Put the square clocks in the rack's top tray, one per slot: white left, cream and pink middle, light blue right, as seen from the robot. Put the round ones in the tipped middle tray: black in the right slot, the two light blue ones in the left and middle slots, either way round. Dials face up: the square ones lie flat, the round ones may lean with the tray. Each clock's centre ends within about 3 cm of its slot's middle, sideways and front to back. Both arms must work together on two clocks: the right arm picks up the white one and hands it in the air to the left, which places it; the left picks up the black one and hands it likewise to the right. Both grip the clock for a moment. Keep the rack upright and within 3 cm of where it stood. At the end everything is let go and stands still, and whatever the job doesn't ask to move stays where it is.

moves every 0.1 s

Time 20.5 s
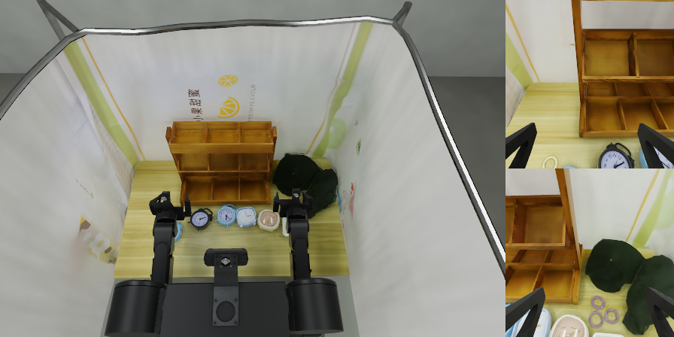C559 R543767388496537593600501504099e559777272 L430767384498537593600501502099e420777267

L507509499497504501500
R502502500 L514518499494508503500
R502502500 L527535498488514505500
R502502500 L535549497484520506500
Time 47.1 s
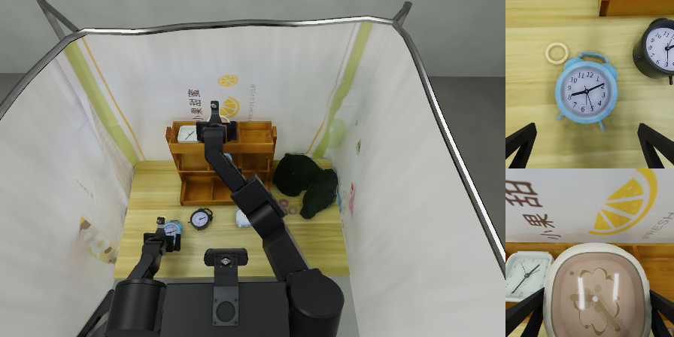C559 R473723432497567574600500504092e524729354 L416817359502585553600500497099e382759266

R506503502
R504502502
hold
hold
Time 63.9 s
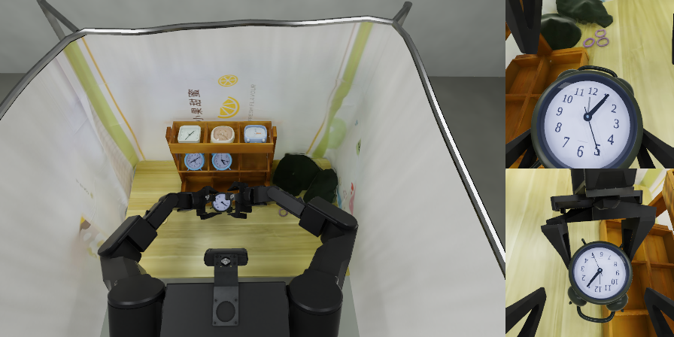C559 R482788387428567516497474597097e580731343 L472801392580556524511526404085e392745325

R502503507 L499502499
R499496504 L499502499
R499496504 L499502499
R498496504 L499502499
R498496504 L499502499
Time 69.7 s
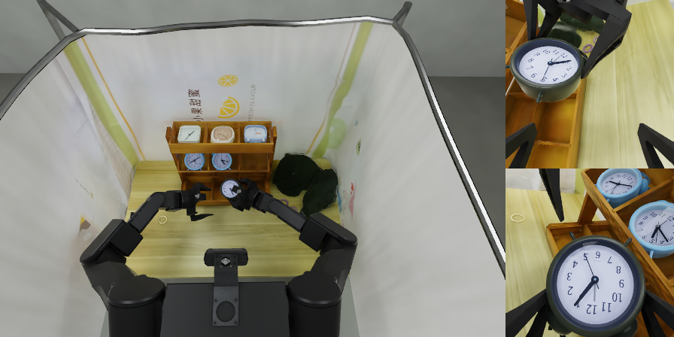C559 R486785402430543557545465582084e582744333 L465788386579556524511526404099e381741319

R517468515510522517490
R518472518510522516490
R517474521510522517490
R515477524510522517490
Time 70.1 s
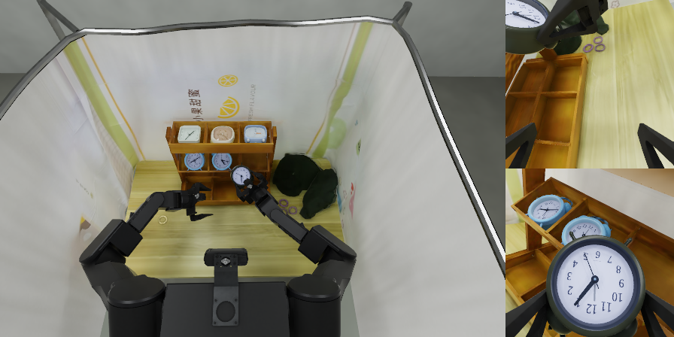C559 R497775411447517583577470556084e580752324 L465788386579556524511526404099e381740319

R511480526510522518490e468528487
R515485530509523517490e461526492
R521493533507524517490
R521495533507523515490
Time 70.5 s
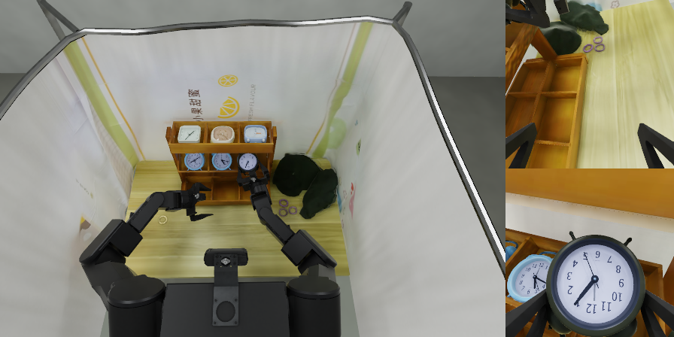C559 R503766423475493597596486523084e567761321 L465788386579556524511526404099e381740319

R520497532506522515490
R513499524504516511490
R509497519503511507490
R506494513502505504490
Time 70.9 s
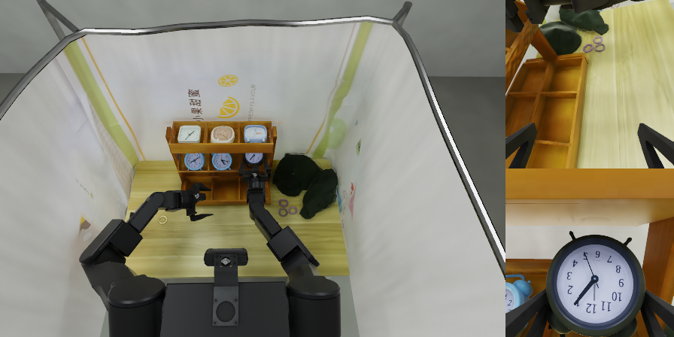C559 R508767430497486599600499503084e555764323 L465788386579556524511526404099e381740319

R502494508
R501495504
R500494504
R501494504
R501494504
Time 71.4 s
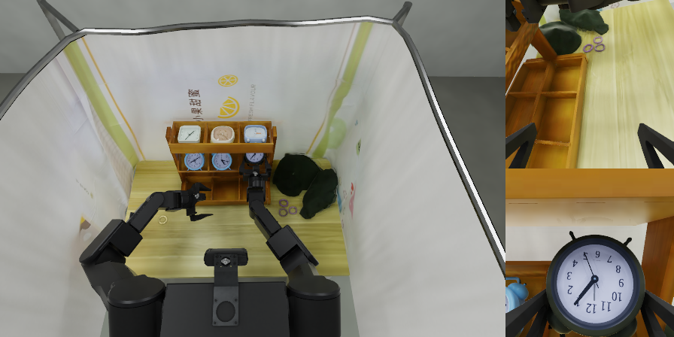C559 R509767431498486599600500502084e554763323 L465788386579556524511526404099e381740319

R500494503
R499496502
hold
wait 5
R500505503
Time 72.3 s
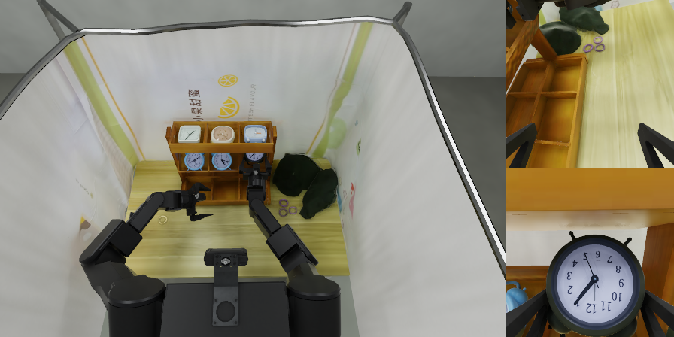C559 R508766432498485599600500502084e553763324 L465788386579556524511526404099e381740319

R499509505501501500490
R499514506
R499517506
R501517503496500499490
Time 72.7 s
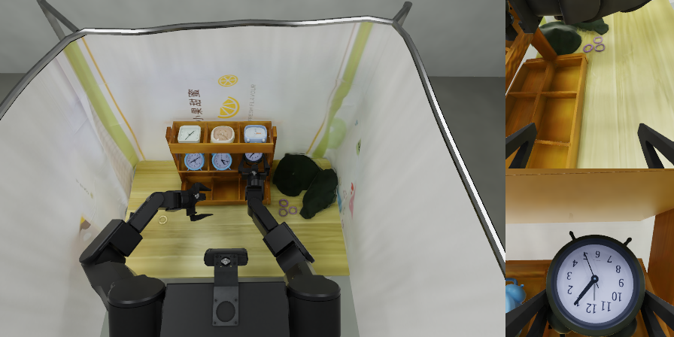C559 R507770434498485599600501502084e551762326 L465788386579556524511526404099e381740319

R503517501494501499490
R502511500493500499490
R500508501491500500490
R501502501492500500490
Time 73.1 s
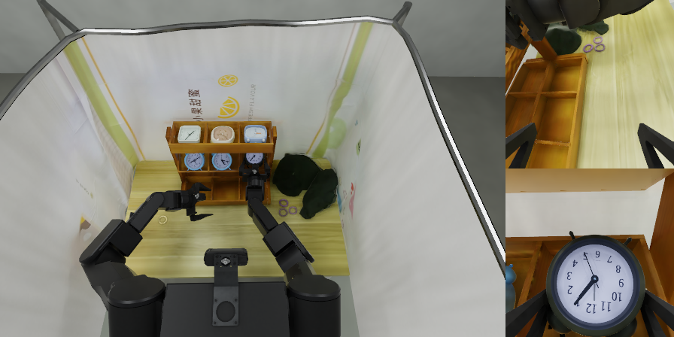C559 R508777435500498600600501500084e550762326 L465788386579556524511526404099e381740319

R499497502493499500490
R498494502494498499490
R501497502494499499490
R504497501496499499490
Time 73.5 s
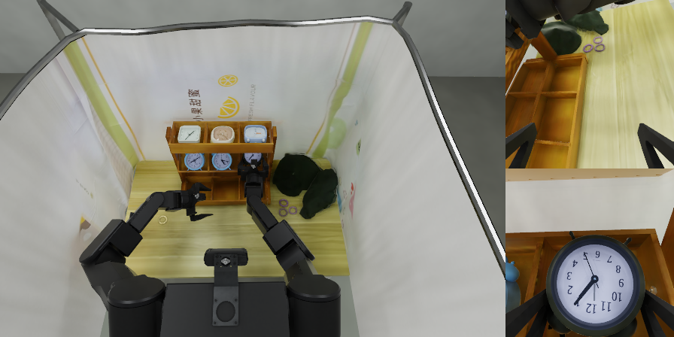C559 R507777436499510599600501501084e551761327 L465788386579556524511526404099e381740319

R504497501497499499490
R503497500
R502496500
R502497499
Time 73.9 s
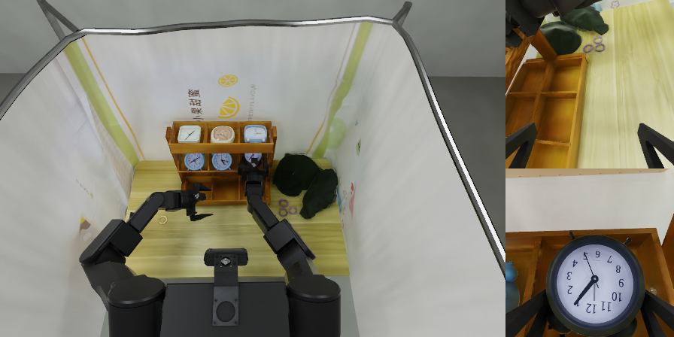C559 R507777436498513599600501502084e551761328 L465788386579556524511526404099e381740319

R502497499
R502497499
R503499500
R502500500500500499514
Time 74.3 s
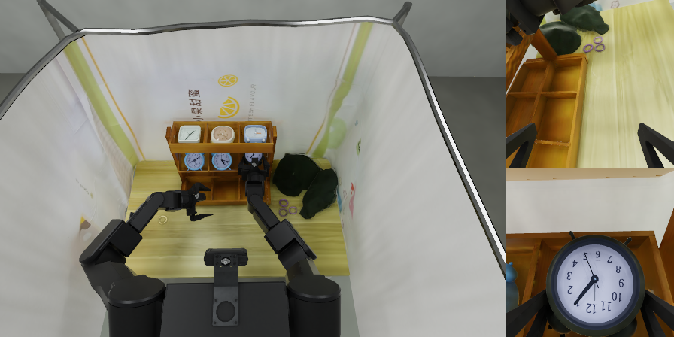C559 R507776436498512599600501502084e552760328 L465788386579556524511526404099e381740319

R501500500500500500509
R500499500500500500508
hold
hold
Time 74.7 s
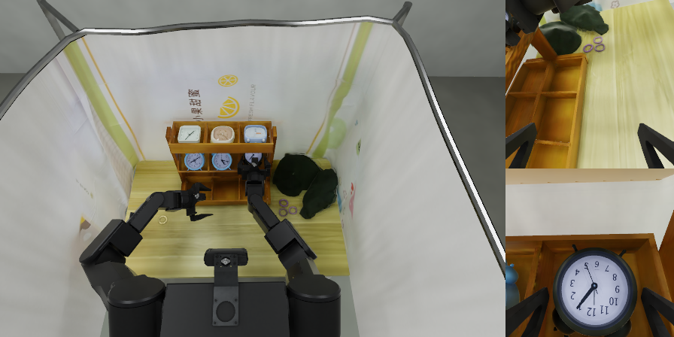C559 R507776436498511599600501502091e553760328 L465788386579556524511526404099e381740319

R501502499
R501499491
R501497483
R498491466
R496493451
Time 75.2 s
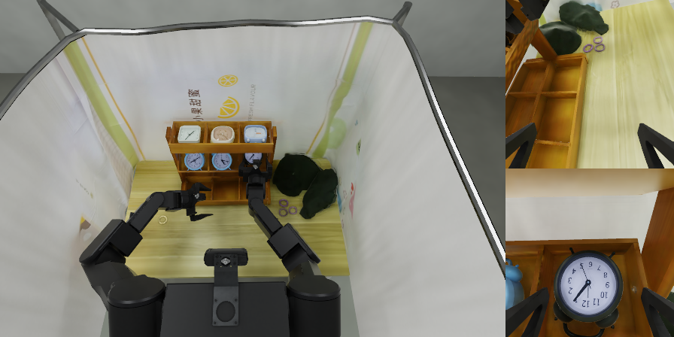C559 R509772429500512599600500500091e556763324 L465788386579556524511526404099e381740319

R493492446500498501509
R493489448501498501509
R494491461502498501505
R495496472e502510477
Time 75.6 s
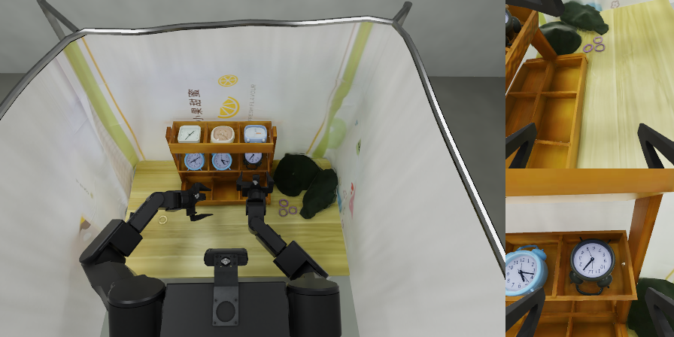C559 R508768412498510599600500502099e562767313 L465788386579556524511526404099e381740319

R498500486e498507486
R500503493
R500503498
R500503498
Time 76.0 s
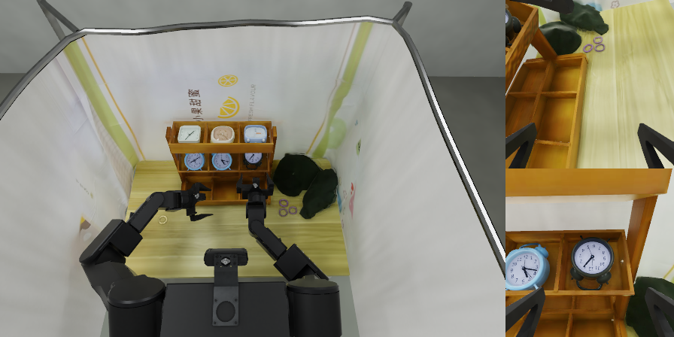C559 R508768410498510599600500502099e562768311 L465788386579556524511526404099e381740319

R500504498
R500503498
hold
hold
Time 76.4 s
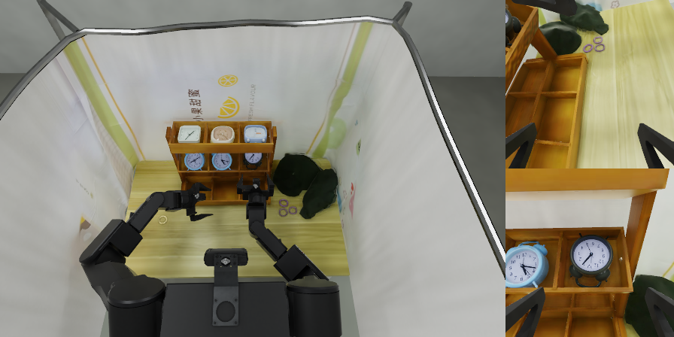C559 R509769409498511599600500502099e562769310 L465788386579556524511526404099e381740319

hold
hold
hold
hold
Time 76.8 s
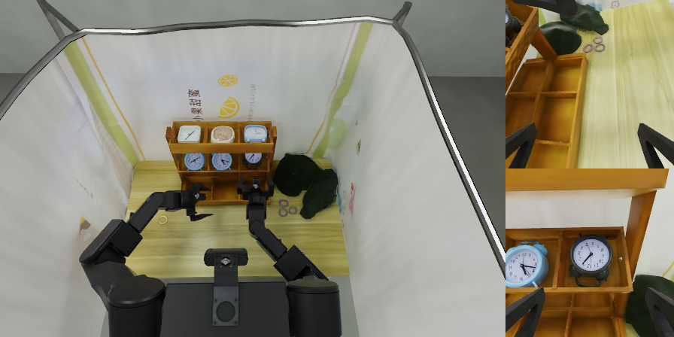C559 R509769409498511599600500502099e562769310 L465788386579556524511526404099e381740319

hold
hold
hold
hold
